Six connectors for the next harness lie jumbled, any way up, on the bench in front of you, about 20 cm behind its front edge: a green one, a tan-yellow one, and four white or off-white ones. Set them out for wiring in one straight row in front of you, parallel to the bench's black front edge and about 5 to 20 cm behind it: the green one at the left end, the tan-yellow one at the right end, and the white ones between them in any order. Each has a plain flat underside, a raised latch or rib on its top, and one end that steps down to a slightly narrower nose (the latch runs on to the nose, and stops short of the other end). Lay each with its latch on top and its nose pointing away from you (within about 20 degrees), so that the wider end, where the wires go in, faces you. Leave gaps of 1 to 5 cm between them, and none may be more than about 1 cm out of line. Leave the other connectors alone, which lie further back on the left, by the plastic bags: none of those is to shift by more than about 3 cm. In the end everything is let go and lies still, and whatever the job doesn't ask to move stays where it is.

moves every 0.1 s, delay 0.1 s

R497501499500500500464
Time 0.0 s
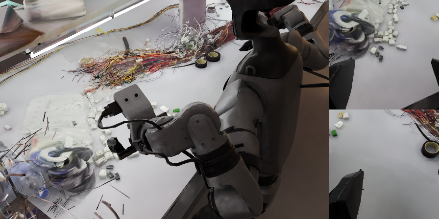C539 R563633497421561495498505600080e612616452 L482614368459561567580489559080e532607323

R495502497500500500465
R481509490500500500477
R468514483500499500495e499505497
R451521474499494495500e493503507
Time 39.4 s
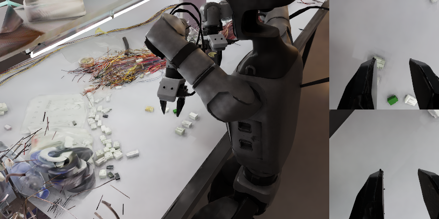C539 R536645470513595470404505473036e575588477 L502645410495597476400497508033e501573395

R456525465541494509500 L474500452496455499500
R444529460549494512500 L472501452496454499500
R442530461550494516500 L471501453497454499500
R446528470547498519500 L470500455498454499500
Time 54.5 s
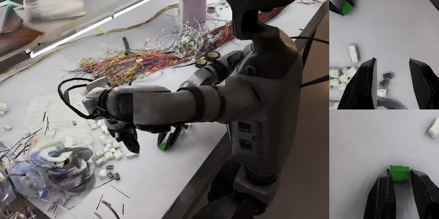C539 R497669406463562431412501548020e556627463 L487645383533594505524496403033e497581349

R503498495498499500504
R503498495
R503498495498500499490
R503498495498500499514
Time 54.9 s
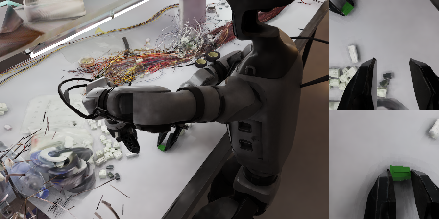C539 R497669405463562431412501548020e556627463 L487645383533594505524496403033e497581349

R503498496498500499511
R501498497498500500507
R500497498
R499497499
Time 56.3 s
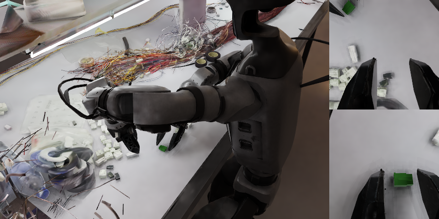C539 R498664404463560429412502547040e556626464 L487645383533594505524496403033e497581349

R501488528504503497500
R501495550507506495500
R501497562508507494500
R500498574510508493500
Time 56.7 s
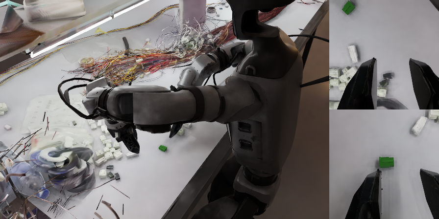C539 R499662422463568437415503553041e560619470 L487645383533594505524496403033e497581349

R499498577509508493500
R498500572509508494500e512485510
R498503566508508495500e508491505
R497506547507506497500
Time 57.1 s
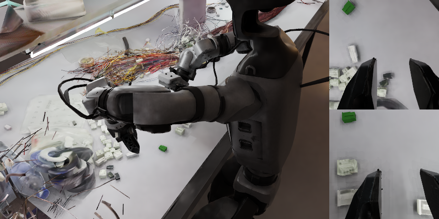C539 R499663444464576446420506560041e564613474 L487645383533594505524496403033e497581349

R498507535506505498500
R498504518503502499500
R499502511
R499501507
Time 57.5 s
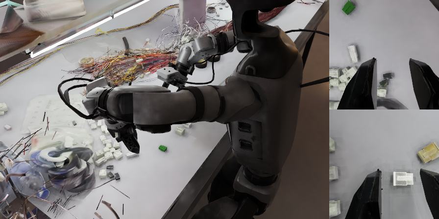C539 R499664450465578448422506562041e564613474 L487645383533594505524496403033e497581349

R498499505
R499499505
R499499505
R499500504
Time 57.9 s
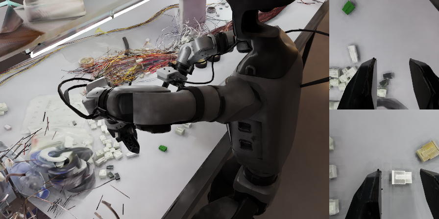C539 R499664450464578448422505562041e564613474 L487645383533594505524496403033e497581349

R499500504
R500500503
hold
hold
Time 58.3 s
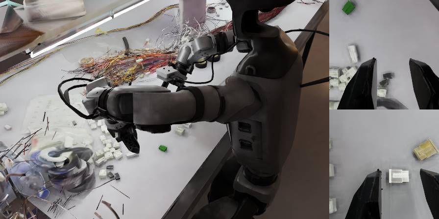C539 R499664451464578449422504562041e564613474 L487645383533594505524496403033e497581349

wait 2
R500501500
R500503500
R500505500
R500507499
R500508498
R500506498
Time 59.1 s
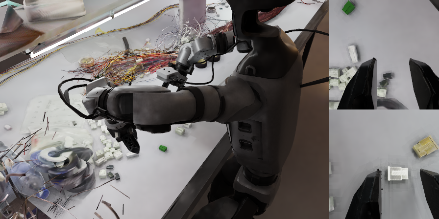C539 R499666451464579450422504562041e564613474 L487645383533594505524496403033e497581349

R500506498
R500507498
R499508498
R499506498
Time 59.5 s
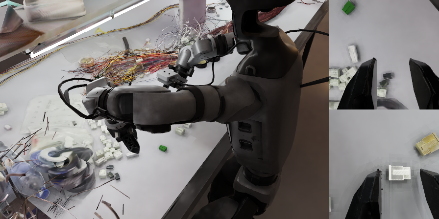C539 R499668451464579450422504562041e564614474 L487645383533594505524496403033e497581349

R500504498
R500504498
R500503498
R500502498
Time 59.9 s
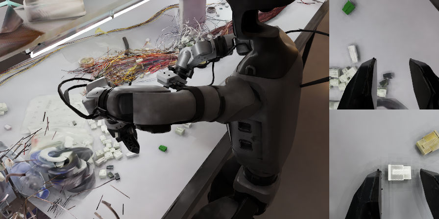C539 R499669451464579450422504562041e564615473 L487645383533594505524496403033e497581349

R500501498500500500475
R500501498500500500475
R500501498500500500485
R500501498499500500493
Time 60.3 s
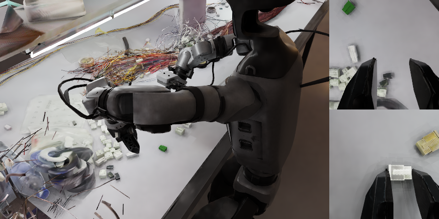C539 R499669451464579450422504562023e564615473 L487645383533594505524496403033e497581349

R501501498499500500493
R501501499499500500493
hold
hold
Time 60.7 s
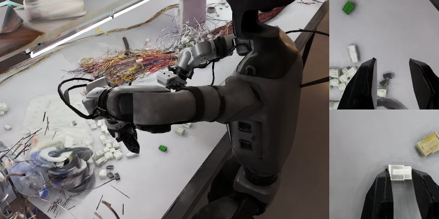C539 R499669451463578450422504562023e564615473 L487645383533594505524496403033e497581349

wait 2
R500498500
R500495500
R501486498
R501477496500499500490
R501476482500497501490
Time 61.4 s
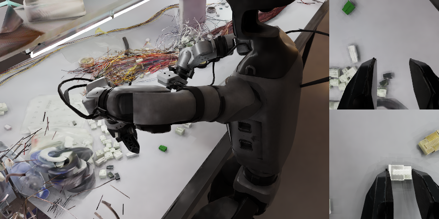C539 R500667451465579450422505563023e564614474 L487645383533594505524496403033e497581349

R502481467500495501504
R506489445500492501500
R508493431500490501490
R510496428500489501490
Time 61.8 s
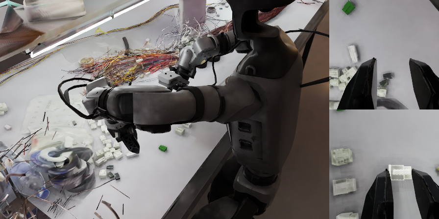C539 R501662434468578447417505556023e561615472 L487645383533594505524496403033e497581349

R511498434501490500504
R509504454501493500500e483520482
R507509471501495500490e491517485
R502515490
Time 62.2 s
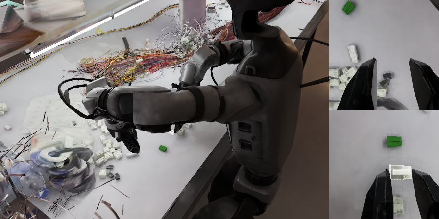C539 R505664415475579443412507548023e555621467 L487645383533594505524496403033e497581349

R498516497502499503504
R499514499
R498508498
R498503497
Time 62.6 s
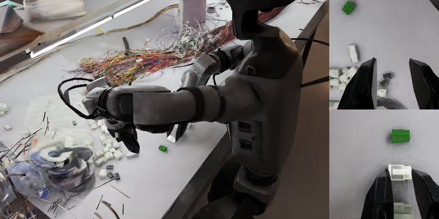C539 R505669415474579445413505548023e555623465 L487645383533594505524496403033e497581349

R499502497
R500501497
R500500498
hold
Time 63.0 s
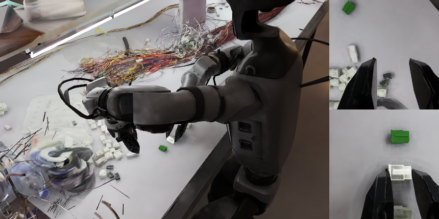C539 R505669415473579444412504548023e555624465 L487645383533594505524496403033e497581349

hold
R501500499500499500514
R501500499500500500511
R500500500500500500507
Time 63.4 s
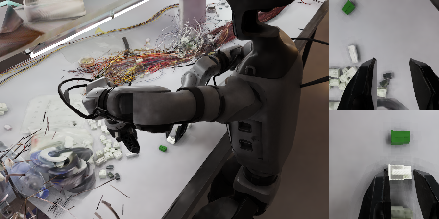C539 R505669415474579444412504548033e555624465 L487645383533594505524496403033e497581349

hold
R499498499
R499498499
hold
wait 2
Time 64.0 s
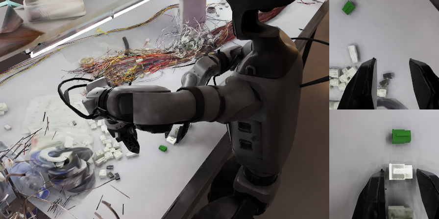C539 R505669414474579444412504548033e555624465 L487645383533594505524496403033e497581349

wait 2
R500497500
R500494500
R500484501
R500475501
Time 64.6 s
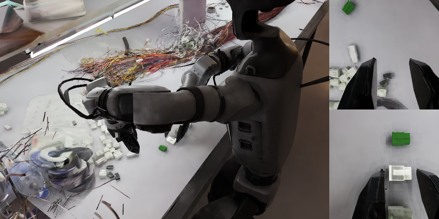C539 R504665414473578444412504547033e555623465 L487645383533594505524496403033e497581349

R496474509501508499500
R493479518502516498500
R485489534503531496500
R480496546504542494500
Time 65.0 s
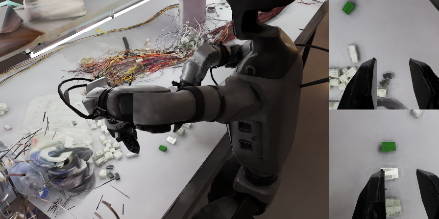C539 R501659419465580451421503562033e553623464 L487645383533594505524496403033e497581349

R475500557504552492500
R475501565504556490500
R478506561500554489500
R477508554498552491500
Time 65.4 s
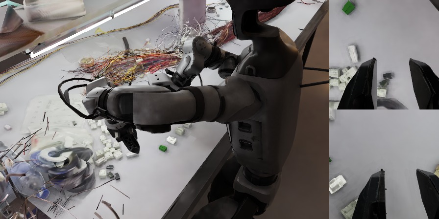C539 R493659439450585483474504597033e550627458 L487645383533594505524496403033e497581349

R481513545499541493500
R486516532499531494500e493495500
R493513519500517497500e497496502
R497509510501508498500
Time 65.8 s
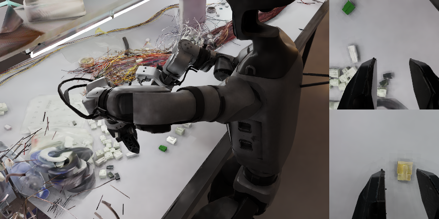C539 R488663452453588503516505599033e547627456 L487645383533594505524496403033e497581349

R499504503
R500503502
hold
hold
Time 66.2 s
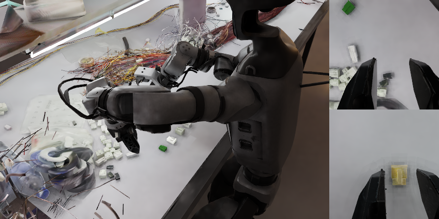C539 R488665452454589503518506598033e547627456 L487645383533594505524496403033e497581349

hold
hold
hold
hold
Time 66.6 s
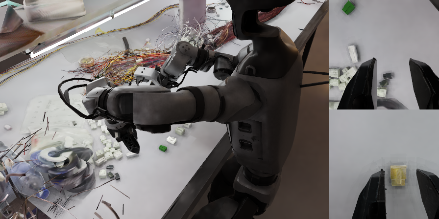C539 R488665452454589504518505598033e547627456 L487645383533594505524496403033e497581349

hold
R500501500
R500503500
R500505500
R500507500
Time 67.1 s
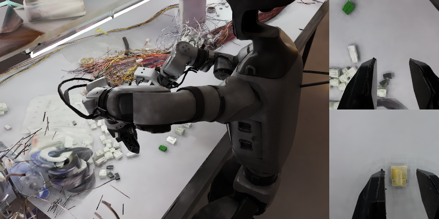C539 R487665452454589504517505598033e547627456 L487645383533594505524496403033e497581349

R501508500
R502507500
R502507500
R501507500
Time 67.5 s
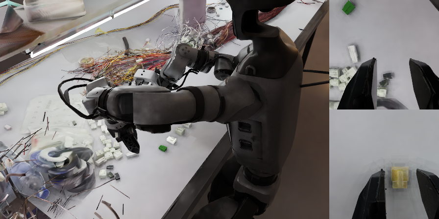C539 R488667452454589504517505598033e547627456 L487645383533594505524496403033e497581349

R501507500
R501506500
R501505500
R501503500
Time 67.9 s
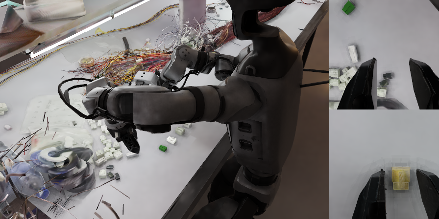C539 R487668452454589504517504598033e547627456 L487645383533594505524496403033e497581349

R501502500
R501502500500500500478
R502502500500501500478
R501501500500500500487
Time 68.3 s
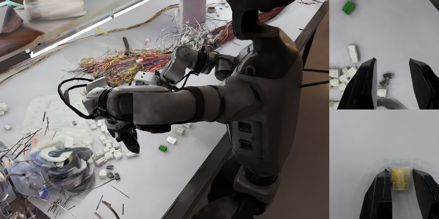C539 R487669452454589504518505598019e547627456 L487645383533594505524496403033e497581349

R501501500500500499493
R501501499500500499493
R501501500500500499493
hold
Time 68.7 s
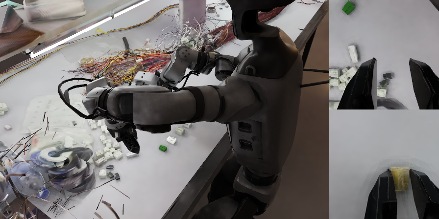C539 R487669452454589505518504598019e548628456 L487645383533594505524496403033e497581349

hold
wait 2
R501498500
R501494500
R501483499
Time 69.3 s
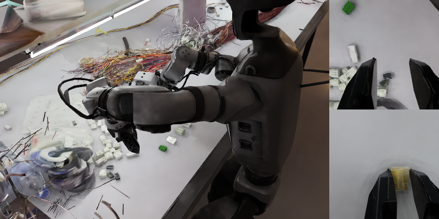C539 R488669453455589505518504598019e547627456 L487645383533594505524496403033e497581349

R499472499500499501490
R501468497499490503490
R505472496499482502490
R514483497499470502490
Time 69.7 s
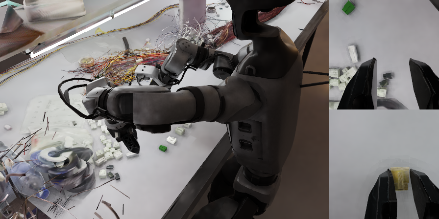C539 R490661453455589501510503599019e548624459 L487645383533594505524496403033e497581349

R519490496499460501490
R524495500501454501490e528462541
R527498502503452501490e532451541
R526500495501449501490
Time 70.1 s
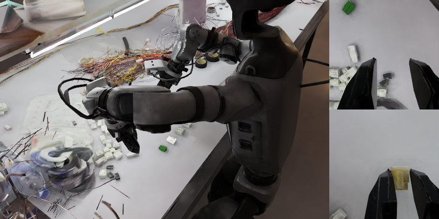C539 R497658455460589479463505593018e554615469 L487645383533594505524496403033e497581349

R526503488499446501490
R525501492500446501490
R526500495500447502490
R525499498501447502490
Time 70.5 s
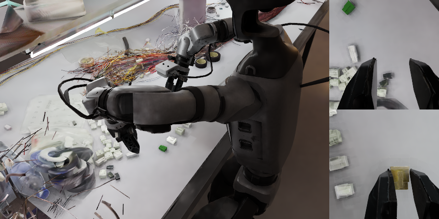C539 R505659451480588456416508553018e561604476 L487645383533594505524496403033e497581349

R526498501501448502490
R525497502501448503490
R525497503501448503490
R525498502501448503490
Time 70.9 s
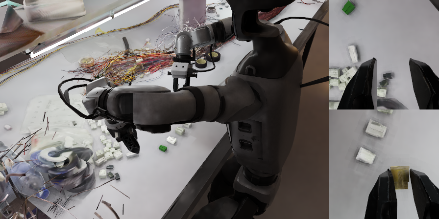C539 R514659449508587451400507495018e560604476 L487645383533594505524496403033e497581349

R526498503502448503490
R526498503501449502490
R526497504501449502490
R523500504501455502490
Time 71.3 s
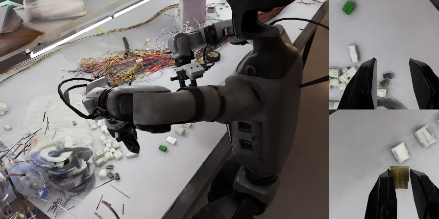C539 R524658448536588468426505432018e554604473 L487645383533594505524496403033e497581349

R523503503500460500490
R517513501499473499490
R510519501499484500490
R503522503500493501490
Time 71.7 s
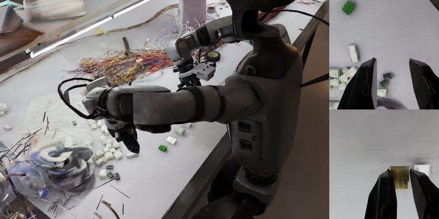C539 R530662447545587478450504413018e549604471 L487645383533594505524496403033e497581349

R500522504501497501490e492506494
R498516504e491500495
R500512505
R500506504
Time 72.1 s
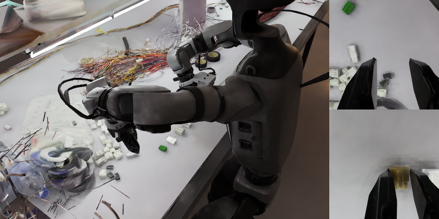C539 R530668448545587480452504412018e547606470 L487645383533594505524496403033e497581349

R499503503
R500501502
Re497494500
Re497494500
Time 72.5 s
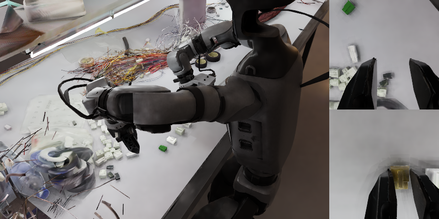C539 R530669448544587480452504412018e546606469 L487645383533594505524496403033e497581349

R500501503
R500500502500500500514
R500500501500500500511
R500500500500501500508
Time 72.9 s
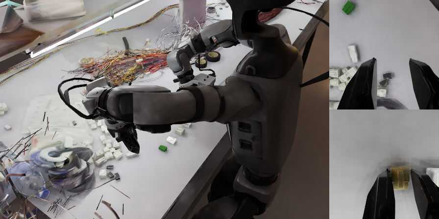C539 R530669448545587480453504412028e546605469 L487645383533594505524496403033e497581349

hold
hold
R499499501
hold
